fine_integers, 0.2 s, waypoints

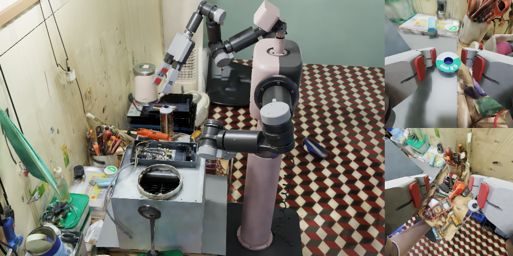R 514 -136 396, 43 38 -82, 51 -85 -13, 106. L 547 119 91, 83 7 -55, 12 -99 6, 69. Camera 123 1552 1344, 12 -82 -56, -99 -14 0
51438,-13616,39577,-26735,-6745,-7720,10600,54700,11900,9149,-27560,-2156,-14916,6883

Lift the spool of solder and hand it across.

51448,-13619,39568,-26740,-6746,-7719,10600,54938,12277,9311,-27507,-2160,-14935,7067
